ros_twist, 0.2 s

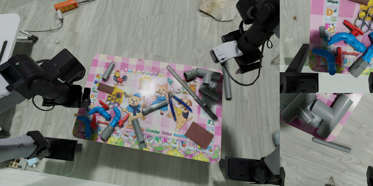R 370 -268 155, 0 0 -100, 91 41 0, 97. L 170 271 154, 0 1 -100, 4 -100 -1, 97. Camera 53 2 726, 28 8 -96, 10 -99 -5

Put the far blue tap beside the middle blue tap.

finished: true
